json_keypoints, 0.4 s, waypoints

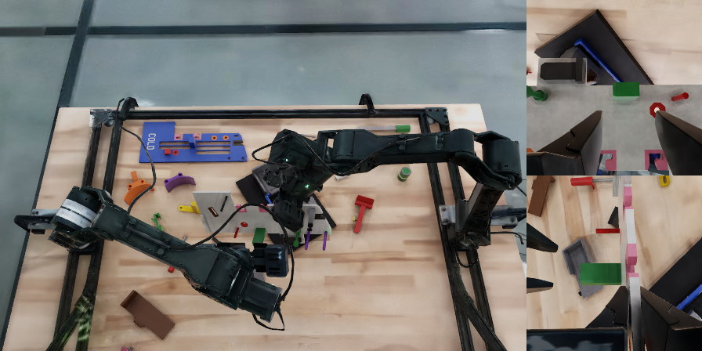R 25 -6 163, -23 55 -80, 90 -20 -39, 6. L -54 46 152, 58 -26 -77, 10 96 -25, 35. Camera -310 11 1041, 43 1 -90, 0 -100 -1
{"right": {"points": [52.7, -72.2, 259.5, 13.6, -3.9, 168.0, 37.0, -9.0, 157.8]}, "left": {"points": [-123.8, 76.8, 244.6, -51.1, 72.3, 145.3, -56.6, 19.1, 159.0]}}

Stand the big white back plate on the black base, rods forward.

{"right": {"points": [12.9, -91.6, 270.4, -51.7, -38.3, 183.9, -38.5, -46.5, 171.3]}, "left": {"points": [-125.5, 119.0, 273.5, -55.0, 100.9, 174.9, -80.3, 57.6, 177.5]}}
